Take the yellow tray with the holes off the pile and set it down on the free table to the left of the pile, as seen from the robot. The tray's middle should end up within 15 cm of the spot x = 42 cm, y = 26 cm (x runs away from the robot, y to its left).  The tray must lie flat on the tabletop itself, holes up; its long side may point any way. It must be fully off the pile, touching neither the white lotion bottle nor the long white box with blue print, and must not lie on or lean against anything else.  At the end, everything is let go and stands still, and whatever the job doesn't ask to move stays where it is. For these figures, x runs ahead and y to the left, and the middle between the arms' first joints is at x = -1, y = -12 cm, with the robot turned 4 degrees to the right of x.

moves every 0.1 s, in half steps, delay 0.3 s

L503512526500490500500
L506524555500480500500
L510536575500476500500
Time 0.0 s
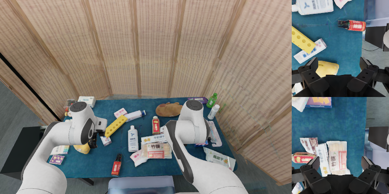C549 R549705346500600503502503400085e551623225 L424705343498600501499501400085e427622227

L511534573498476500500
L507528565500476498500
L506516543500484498500
L505524545500484500500
L509528551500478500500
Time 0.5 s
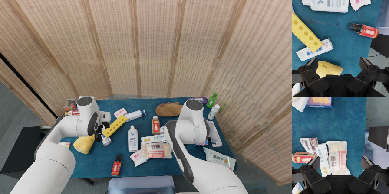C549 R549705346500600503502503400085e551623225 L426712357498600500518501402085e428617241

L509538569500476500500
L505528549500484500500
L504524543500484500500
L505526547500478500500
L507544565500476500500
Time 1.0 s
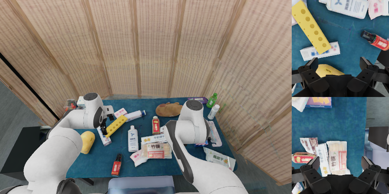C549 R549705346500600503502503400085e551623225 L428720372499600500536500407085e428615259

L505536549500486500500
L504530541500484500500
L504530541500478500500
L508550559500476500500
L507540545500486500500
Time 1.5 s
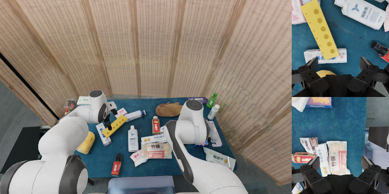C549 R549705346500600503502503400085e551623225 L429727382499600500552500415085e427616275

L504534537500484500500
L504538537500478500500
L505558547500478500500
L506548539500486500500
L504532524500490500500
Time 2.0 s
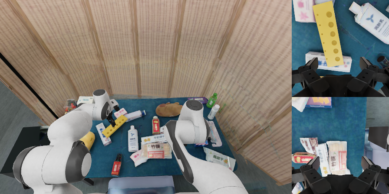C549 R549705346500600503502503400085e551623225 L430736392500600500565500424085e426619286

L502524518500490500500
L502536518500492500500
L502534520500494500500
L501520514
L501514510
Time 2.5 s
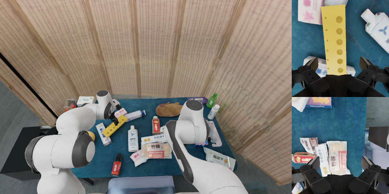C549 R549705346500600503502503400085e551623225 L431747399500600499574499433085e425624297

L501516506
L501518506
L499516506
L501514506
L501514506
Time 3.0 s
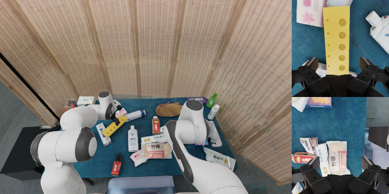C549 R549705346500600503502503400085e551623225 L431753402500600499575499434085e425627302

L501508506
L500504504
hold
hold
hold
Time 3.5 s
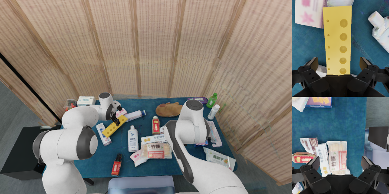C549 R549705346500600503502503400085e551623225 L431755403500600499575499434085e425628304

L496524498
L494542497
L492552497502498500500
L494538497
L498522498
L500518500
L502518502
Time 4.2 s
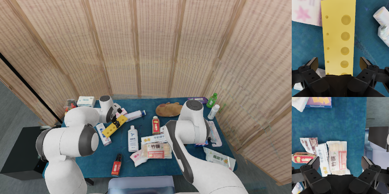C549 R549705346500600503502503400085e551623225 L430763402500600500576500435085e424630308

L500518502
L500510502
L500510502
L500514502
L500512502
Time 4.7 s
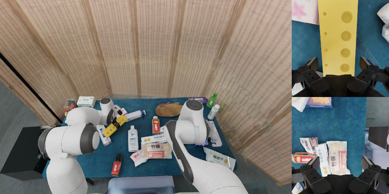C549 R549705346500600503502503400085e551623225 L430768402500600500576500435085e424632310

L500508502500500500460
L500502502500500502460
L500502502500500502460
L500502502500500500460
L500500502500500500460
